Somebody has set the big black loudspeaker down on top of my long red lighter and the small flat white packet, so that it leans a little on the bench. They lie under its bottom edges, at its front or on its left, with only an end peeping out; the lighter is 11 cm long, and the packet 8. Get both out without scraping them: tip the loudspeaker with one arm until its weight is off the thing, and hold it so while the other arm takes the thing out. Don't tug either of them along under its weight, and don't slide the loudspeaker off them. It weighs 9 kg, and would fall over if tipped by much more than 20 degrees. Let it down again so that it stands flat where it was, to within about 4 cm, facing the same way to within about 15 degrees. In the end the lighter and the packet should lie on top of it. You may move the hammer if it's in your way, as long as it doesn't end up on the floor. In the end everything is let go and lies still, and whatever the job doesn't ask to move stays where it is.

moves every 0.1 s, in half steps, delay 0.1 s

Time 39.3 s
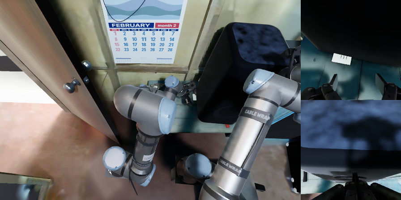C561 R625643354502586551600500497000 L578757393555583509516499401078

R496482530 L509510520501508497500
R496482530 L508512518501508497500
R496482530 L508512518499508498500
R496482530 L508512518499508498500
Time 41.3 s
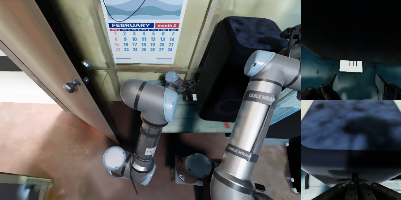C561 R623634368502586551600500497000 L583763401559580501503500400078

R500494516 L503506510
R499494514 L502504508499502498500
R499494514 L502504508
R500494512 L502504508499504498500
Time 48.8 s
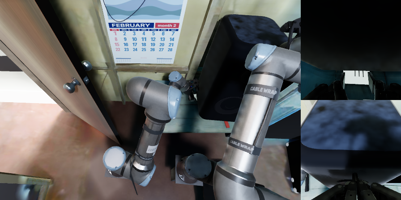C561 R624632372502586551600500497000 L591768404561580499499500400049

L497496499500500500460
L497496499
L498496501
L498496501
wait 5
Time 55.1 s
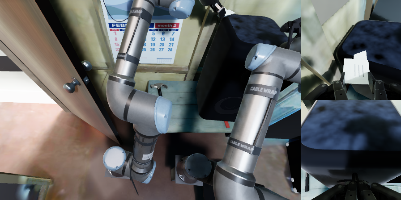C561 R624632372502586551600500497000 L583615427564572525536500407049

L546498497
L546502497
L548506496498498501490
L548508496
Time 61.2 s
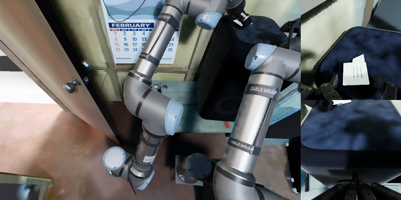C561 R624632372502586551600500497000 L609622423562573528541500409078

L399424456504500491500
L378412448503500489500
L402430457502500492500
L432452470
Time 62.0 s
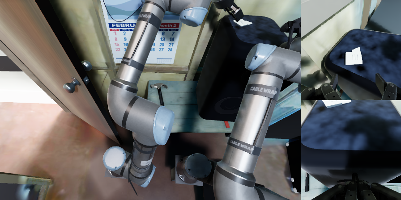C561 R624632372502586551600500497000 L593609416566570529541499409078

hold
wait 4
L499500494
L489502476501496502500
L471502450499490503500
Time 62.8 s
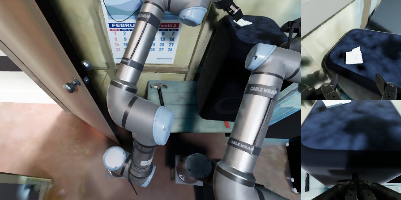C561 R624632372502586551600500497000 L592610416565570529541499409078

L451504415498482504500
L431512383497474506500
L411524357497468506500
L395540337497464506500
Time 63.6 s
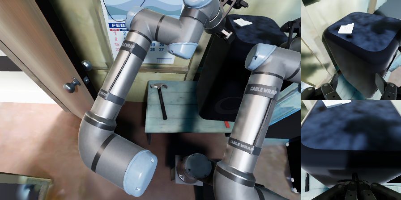C561 R624632372502586551600500497000 L574616387555573541560499420078

L401580375499470503500
L426564407500478500500
L452544440500486500500
L471526466500492500500
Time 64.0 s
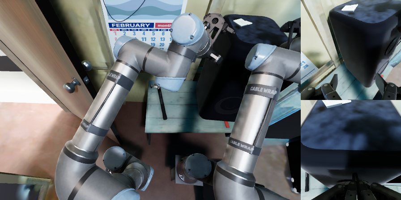C561 R624632372502586551600500497000 L561625371548574547570500428078

L486514483
L493506492
L498502497
hold
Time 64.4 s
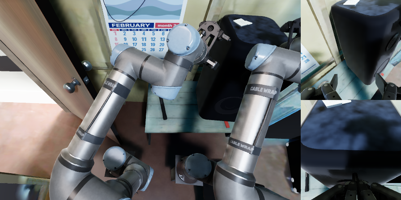C561 R624632372502586551600500497000 L559628368547574548572500430078

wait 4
L508510502
L530538504494498501500
L565582504488494502500
L607638498477490504500
L649694482472486507500
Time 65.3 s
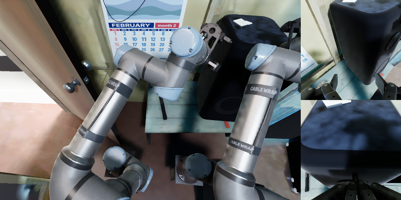C561 R624632372502586551600500497000 L562632368546575547572499431078

L625668481476488507500
L648706457475486509500
L664744425475484512500
L633702431481486511500
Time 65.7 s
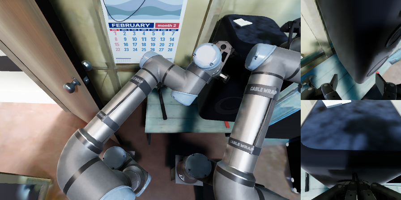C561 R624632372502586551600500497000 L579653366542581541576493435078

L646742396480484514500
L604680415485488511500
L613720380487484514500
L582668405492488509500
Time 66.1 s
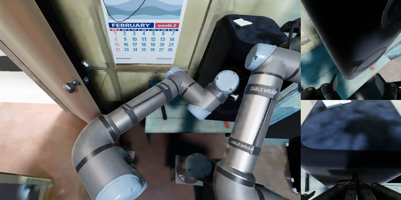C561 R624632372502586551600500497000 L595680356535586536580492441078

L588706367494486513500
L582732338495484515500
L562690363497488511500
L552702346500486512500
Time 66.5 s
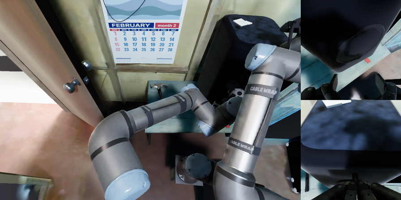C561 R624632372502586551600500497000 L606703341529589535584494446078

L537692347501488511500
L525678354503488510500
L514644379502492508500
L506600418503494505500
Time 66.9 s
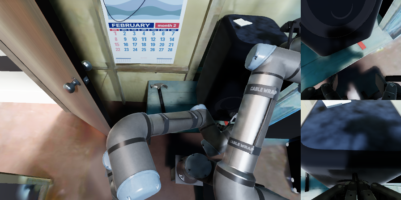C561 R624632372502586551600500497000 L612726323523590537587498450078

L502560451
L499532475
L500516488
L500510496
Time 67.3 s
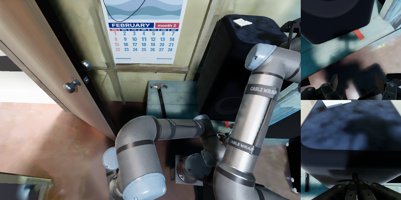C561 R624632372502586551600500497000 L612735315521590538588500452078

L499506498
L499504498
hold
hold
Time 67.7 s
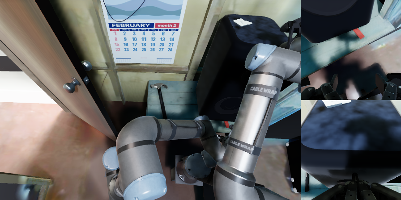C561 R624632372502586551600500497000 L612736315521590538588500452078

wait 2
L509504511500496500500
L533518537503484501500
L567540572507468500500
L600568611513450499500
L624596641519436496500
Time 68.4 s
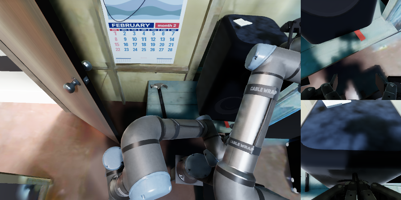C561 R624632372502586551600500497000 L616739318518590540591501457078

L633620659524428493500
L626634660526428492500
L607632644526434492500
L581608613522448494500
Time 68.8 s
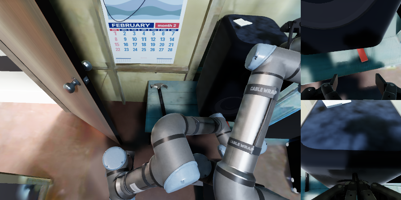C561 R624632372502586551600500497000 L631751336506585552599502484078

L553576576516466496500
L530546545510480497500
L514524524505490497500
L507510512
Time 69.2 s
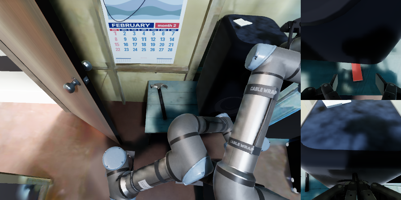C561 R624632372502586551600500497000 L639762346499581558600501501078

L504504507
L503500505
L502500503
hold
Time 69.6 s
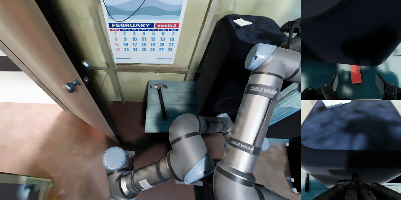C561 R624632372502586551600500497000 L639763347498581559600500503078

hold
hold
hold
L498502501499498503469
L499506503501498502469
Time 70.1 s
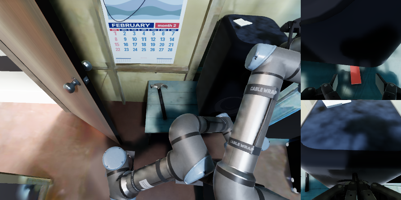C561 R624632372502586551600500497000 L639763348499581559600500503078

L498508504501496502469
L499510505
L499510505501496502480
L499510505500496500495
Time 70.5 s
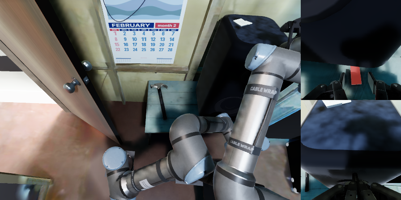C561 R624632372502586551600500497000 L639764348497581559600500504049

L498510504
L498508504
L498508504501496502500
L498508504
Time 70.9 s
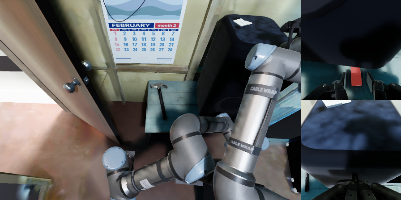C561 R624632372502586551600500497000 L639765349497581559600500506046

L498508504
L499508503
L499508503500496500500
L499508503
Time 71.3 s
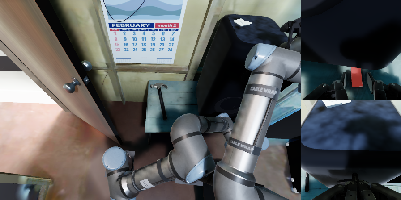C561 R624632372502586551600500497000 L639766349495580559600501507046

L498508504
L498508504
L499506503501498502460
L499506503501498502460
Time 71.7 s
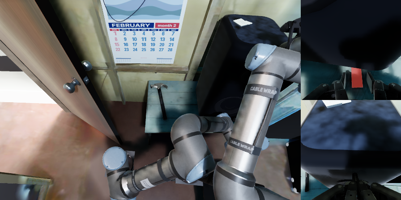C561 R624632372502586551600500497000 L639767349495580559600500508046

L501504502501498502460
hold
L500502500500500500466
L499502498500500500479
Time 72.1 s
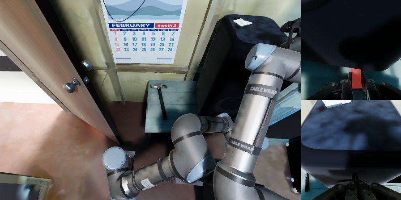C561 R624632372502586551600500497000 L639767350494580560600501509022

L499502498500500500479
L499502498500500500479
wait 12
L495488480490512499490
L491474459483524498490
L486460439474538499490
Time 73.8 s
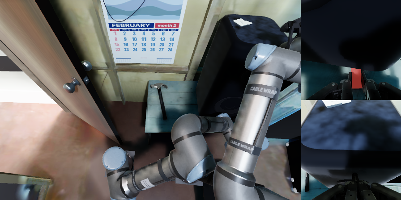C561 R624632372502586551600500497000 L639767349495581559600501508022

L483446427468546500490
L483434418466550501490
L480430412464554502490
L474424406467554503490
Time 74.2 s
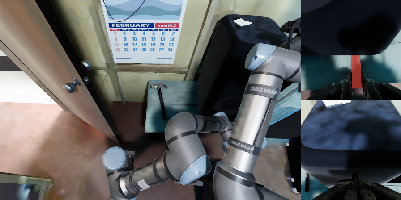C561 R624632372502586551600500497000 L637762341504587548600501490022

L468420403468556504490
L440400419481550504490
L415382436491546501490
L393368467503538498490
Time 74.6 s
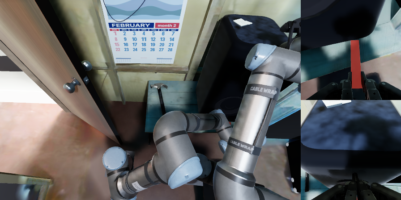C561 R624632372502586551600500497000 L632753329511593535595501468022

L379360491510530494490
L405390504510520494490
L402388517512516493490
L399382525512514493490
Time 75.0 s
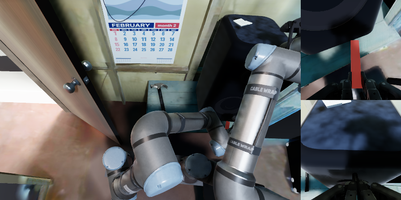C561 R624632372502586551600500497000 L619738326517592535590500456022

L392370532512514493490
L385358536514514492490
L410388528510510494490
L410386528510510494490
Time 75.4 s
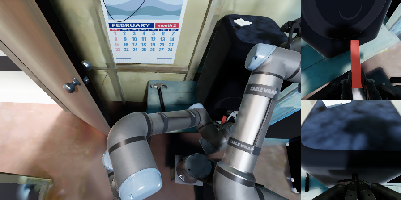C561 R624632372502586551600500497000 L607724330522590539587500450022

L409380531508510493490
L404366537508510493490
L398352540508510493490
L421384531506508494490
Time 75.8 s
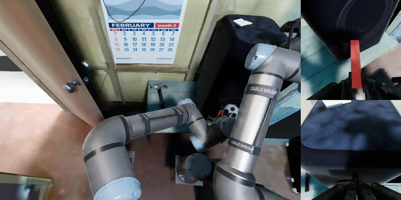C561 R624632372502586551600500497000 L596710334525588541585500447022

L421380536507508496490
L422374540507508496490
L420360553507508496490
L436384546505506497490
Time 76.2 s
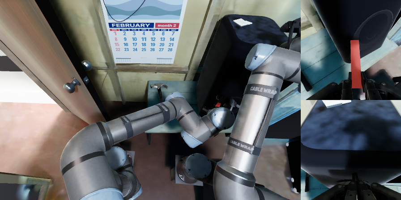C561 R624632372502586551600500497000 L586696338528586542583500444022

L435374551504506495490
L436368562504504495490
L434354574504504495490
L448382562505502497490
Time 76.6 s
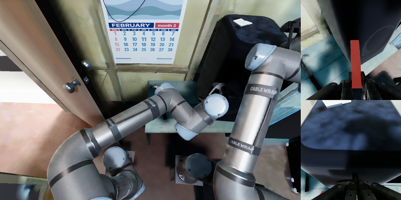C561 R624632372502586551600500497000 L578681344531585543581500442022

L451378572
L453374580
L455362595503502498490
L466388577
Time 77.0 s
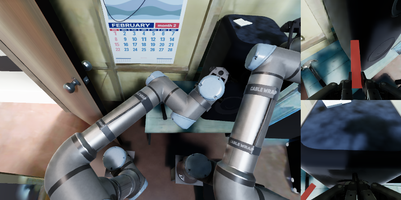C561 R624632372502586551600500497000 L572666353531584544581500441022

L466382586
L473380594
L475368609
L481360619502500496490
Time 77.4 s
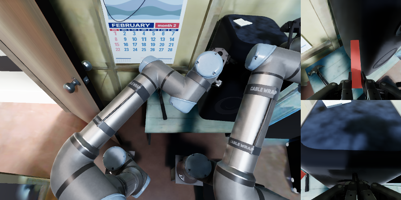C561 R624632372502586551600500497000 L569652364532584544580500441022

L486390593
L490388596
L500382597
L508370606502502499490
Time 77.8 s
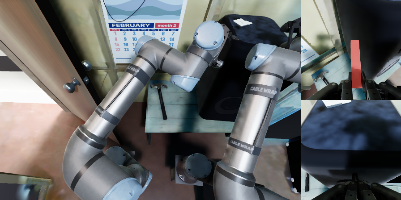C561 R624632372502586551600500497000 L567638376533583544580500441022

L529358610503504498490
L525388585
L539384581503506498490
L561396566503514498490
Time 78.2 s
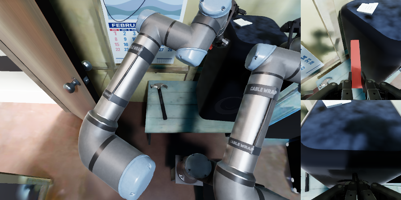C561 R624632372502586551600500497000 L570623389534583545580500440022

L583398561503520498490
L583424545503522498490
L579448529503522498490
L567468517503520498490
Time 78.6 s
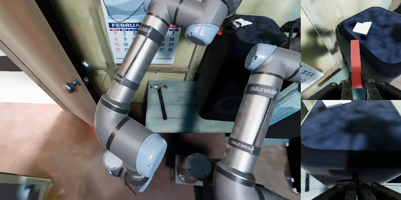C561 R624632372502586551600500497000 L578612396538582543576500434022

L559482510502518499490
L552488507502518499490
L544492505502514499490
L543496503501516497490
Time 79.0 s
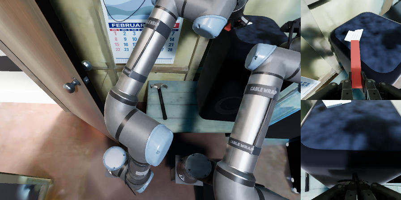C561 R624632372502586551600500497000 L586609398541582541570500429022

L542502501501516497490
L544506500501518497490
L546508499502518499490
L547508501502520499490
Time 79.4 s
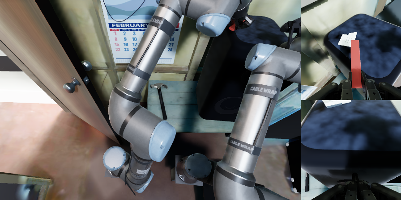C561 R624632372502586551600500497000 L591610398544581538565499424022

L547510501502520499490
L547510501502520499490
L535506501502514499490
L532508500502514499490
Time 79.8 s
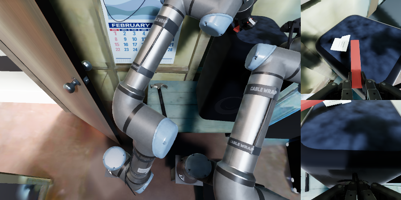C561 R624632372502586551600500497000 L597612399548581534559500419022

L530508499502514499490
L530510499502514499490
L528510500502514499490
L527510498501512497490
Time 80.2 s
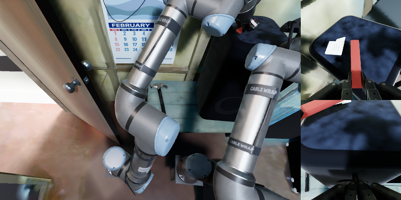C561 R624632372502586551600500497000 L600613399550581532554500416022

L525508499501512497490
L522508499501510497490
L521508500502510499490
L518508499502510499490
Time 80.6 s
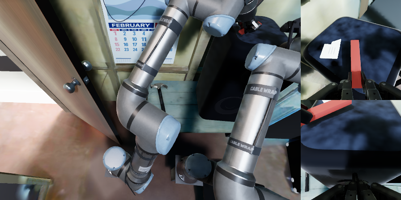C561 R624632372502586551600500497000 L603615399552580529550499413022

L516506500500508500490
L513506499500508500490
L513504499500506500490
L511502499502506499490
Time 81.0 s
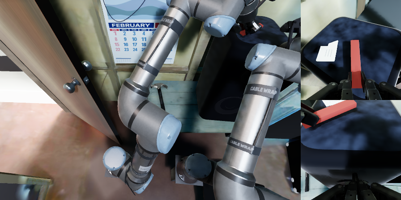C561 R624632372502586551600500497000 L606616399553580528547499412022

L511502499
L509502499502506499490
L509502499
L507502500
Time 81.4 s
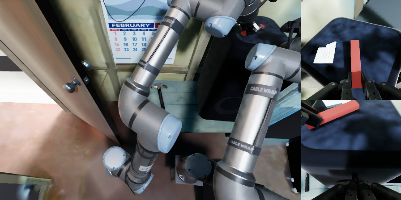C561 R624632372502586551600500497000 L607617399553580527545500411022

L507500500
L504500500
L506498499500504500490
L506498499
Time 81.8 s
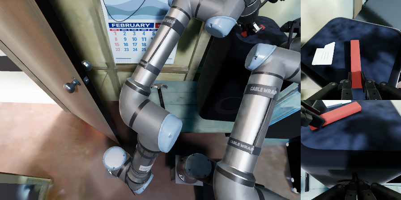C561 R624632372502586551600500497000 L608618399554580526544500410022

L506500499
L506500499502504499490
L506500499
L506500499502504499490
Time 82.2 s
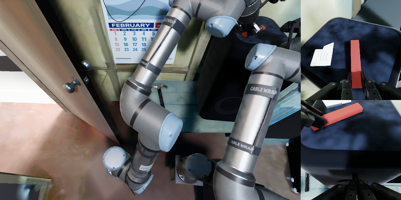C561 R624632372502586551600500497000 L609618399554580525543499410022

L504500500
hold
hold
hold
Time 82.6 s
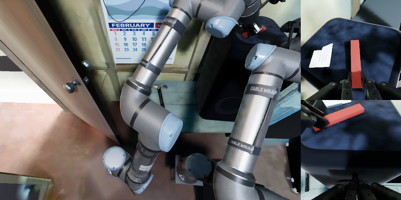C561 R624632372502586551600500497000 L609618399554580525542500409022

hold
hold
L500498500500500500525
L500498500500500500525
L500498500500500500525
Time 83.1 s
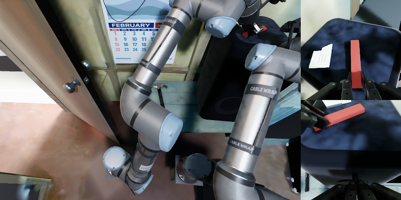C561 R624632372502586551600500497000 L609618399555580525541500409022

L500500500500500500525
L500500500500500500521
L500500500500500500505
hold
